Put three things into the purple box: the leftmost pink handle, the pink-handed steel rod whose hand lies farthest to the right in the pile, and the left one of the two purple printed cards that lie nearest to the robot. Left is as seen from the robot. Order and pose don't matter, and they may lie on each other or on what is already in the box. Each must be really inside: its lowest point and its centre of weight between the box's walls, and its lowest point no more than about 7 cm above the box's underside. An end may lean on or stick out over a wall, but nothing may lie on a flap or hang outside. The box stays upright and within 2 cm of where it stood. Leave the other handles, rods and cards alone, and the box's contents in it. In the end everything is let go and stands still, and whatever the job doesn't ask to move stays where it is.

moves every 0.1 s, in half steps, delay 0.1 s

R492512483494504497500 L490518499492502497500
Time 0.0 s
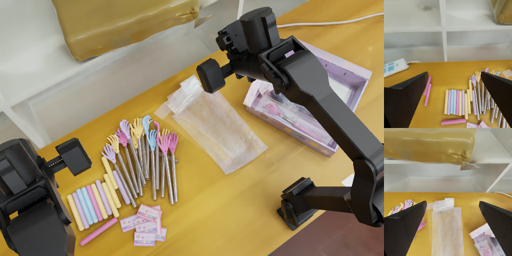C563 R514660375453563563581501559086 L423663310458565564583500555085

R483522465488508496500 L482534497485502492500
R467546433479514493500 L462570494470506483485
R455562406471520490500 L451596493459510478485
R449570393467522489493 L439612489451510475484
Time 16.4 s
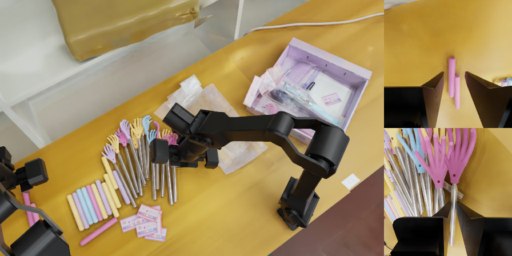C563 R487729334457590494590544509006 L390722309503600497591499541033

R500500500500500500494
hold
hold
R502492500498500500494
R502484500496500499494
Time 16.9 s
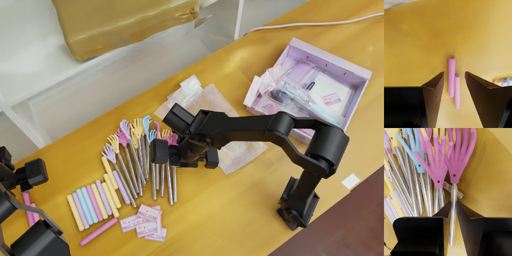C563 R487729334457590494590543509006 L390722309503600497591499541033

R505484507
R506486513498500502494
R509490520
R511490522
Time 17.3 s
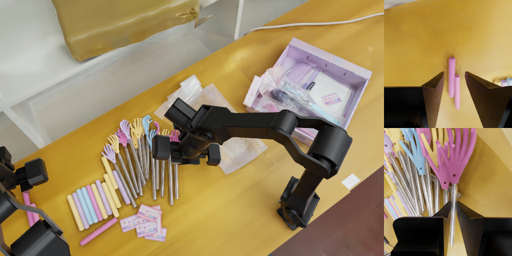C563 R488727336457590492590543508006 L390722309503600497591499541033

R515476518
R520462517
R516460513
R513466506
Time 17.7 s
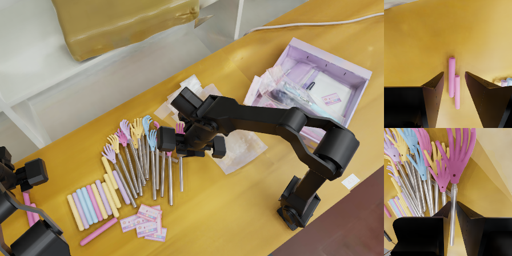C563 R492722339457590492590543507006 L390722309503600497591499541033

R506482501
R502494500
hold
hold
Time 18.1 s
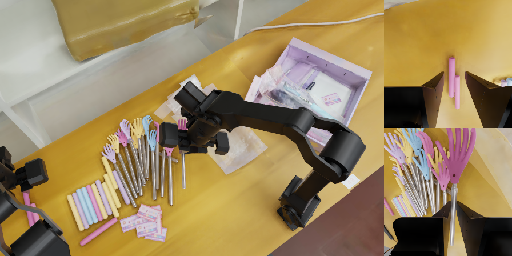C563 R493719340457590492590543507006 L390722309503600497591499541033

R507480505
R515460510
R542434530503494496494
R568422544503488492494
R594440560507480491494
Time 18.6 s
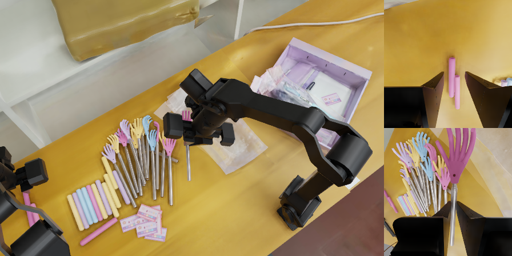C563 R498709344459591492590542510006 L390722309503600497591499541033

R610470565508474487494
R613488573510472487494
R615496572508472487494
R615500572508472487494
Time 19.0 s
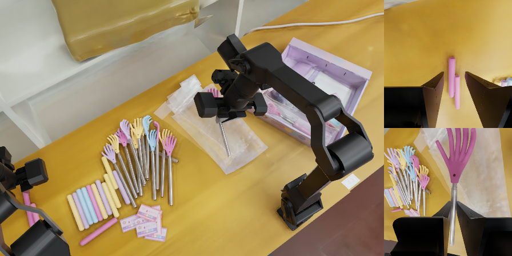C563 R520703357467594489590535527006 L390722309503600497591499541033

R615498573510472485494
R615498573510472485494
R615498573510472485494
R617500572508472485494
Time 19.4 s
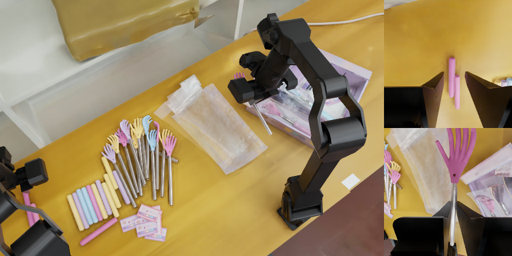C563 R543703372478597489585525546006 L390722309503600497591499541033

R615498573508470485494
R615498572508470485494
R615498573510472485494
R615502573510472485494
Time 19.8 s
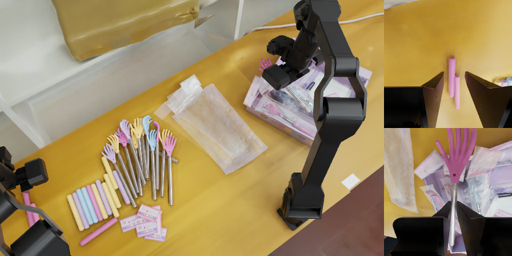C563 R566703386489599491576515564006 L390722309503600497591499541033

R615502573510472485494
R596538563508476487494
R580576550505480491494
R540598528503490494494
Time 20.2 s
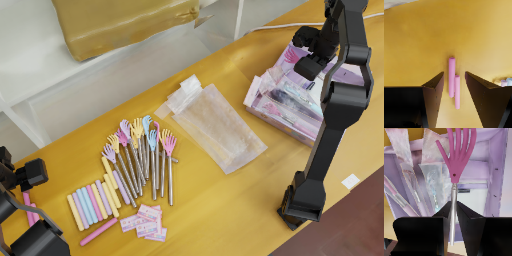C563 R587708399498600496564505577006 L390722309503600497591499541033

R513600510
R500572500
R500546500
R500518502
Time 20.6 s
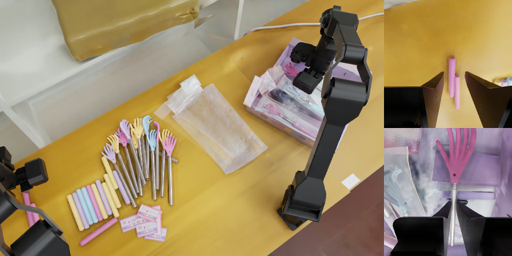C563 R590725402500600497562503579006 L390722309503600497591499541033

R500506500
hold
hold
R500498500500500500518
